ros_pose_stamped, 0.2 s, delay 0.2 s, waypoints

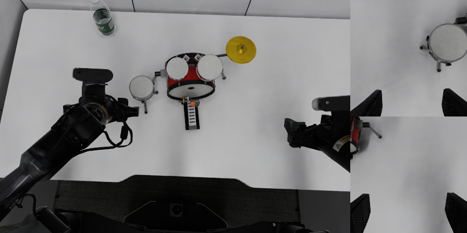R 268 -265 274, 56 11 -82, 16 -99 -2, 76. L 299 193 211, 45 5 -89, 4 -100 -3, 59. Camera 100 16 864, 27 2 -96, 6 -100 0
right_pose: {position: {x: 0.2676, y: -0.2648, z: 0.2739}, orientation: {x: -0.951, y: -0.074, z: -0.299, w: 0.035}}
right_gripper: {position: 0.0756}
left_pose: {position: {x: 0.2994, y: 0.1933, z: 0.2111}, orientation: {x: -0.972, y: -0.016, z: -0.234, w: 0.020}}
left_gripper: {position: 0.0590}

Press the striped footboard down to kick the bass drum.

right_pose: {position: {x: 0.2680, y: -0.2649, z: 0.2738}, orientation: {x: -0.951, y: -0.075, z: -0.299, w: 0.034}}
right_gripper: {position: 0.0754}
left_pose: {position: {x: 0.2710, y: 0.2419, z: 0.2531}, orientation: {x: -0.953, y: 0.030, z: -0.301, w: -0.022}}
left_gripper: {position: 0.0594}
